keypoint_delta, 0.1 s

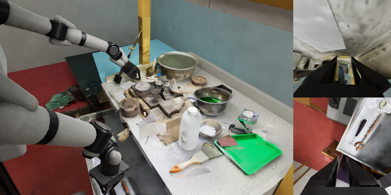R -123 624 397, -17 98 -10, 64 19 74, 22. L -55 627 1115, 48 82 31, -55 0 84, 40. Camera 839, 0 57 82, 100 0 0

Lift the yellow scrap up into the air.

R500500500497499497503501504 L500500500503500496498500503
